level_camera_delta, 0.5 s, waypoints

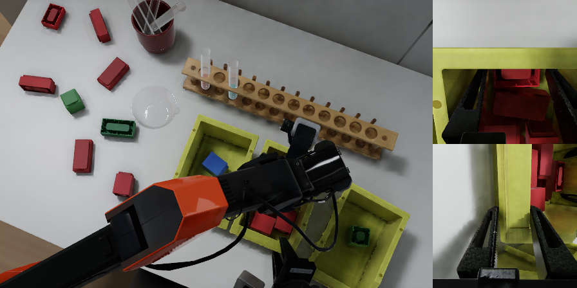R 111 893 66, -14 59 79, 25 -75 61, 27. L 131 896 210, 17 90 39, 92 0 -39, 53. Camera 937, 0 96 28, 100 0 0

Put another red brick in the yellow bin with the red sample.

R500500500500500500487 L491422502502502495499
